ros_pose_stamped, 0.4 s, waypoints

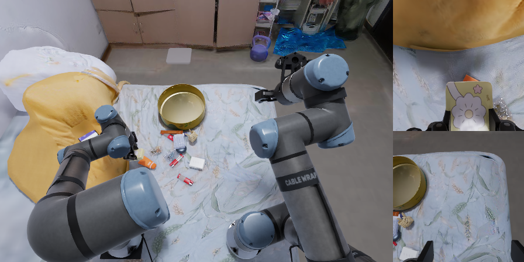R 374 -308 476, 51 2 -86, 0 -100 -3, 87. L 347 240 122, 0 -13 -99, 100 0 0, 43. Camera -133 -48 1048, 55 0 -83, 1 -100 0
right_pose: {position: {x: 0.3742, y: -0.3081, z: 0.4758}, orientation: {x: -0.965, y: 0.002, z: -0.262, w: 0.013}}
right_gripper: {position: 0.0871}
left_pose: {position: {x: 0.3471, y: 0.2396, z: 0.1217}, orientation: {x: 0.706, y: 0.705, z: -0.046, w: 0.046}}
left_gripper: {position: 0.0433}

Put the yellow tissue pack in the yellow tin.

left_pose: {position: {x: 0.3477, y: 0.2471, z: 0.1714}, orientation: {x: 0.706, y: 0.705, z: -0.045, w: 0.047}}
left_gripper: {position: 0.0036}
